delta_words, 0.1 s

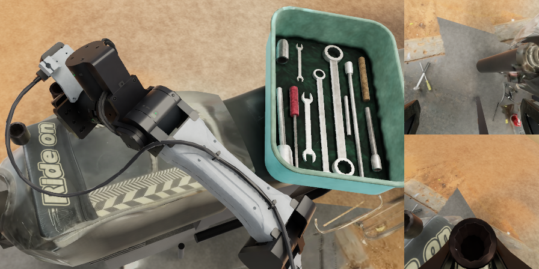R -165 574 356, -67 60 44, 54 -1 84, 30. L -410 583 118, -13 89 44, 97 2 25, 98. Camera 752, 12 88 46, 99 -13 0

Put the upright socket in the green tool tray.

R right 46 up 19 away 12 tipaway 1 cw 1 tipleft 2 close 30 L right 0 tipaway 0
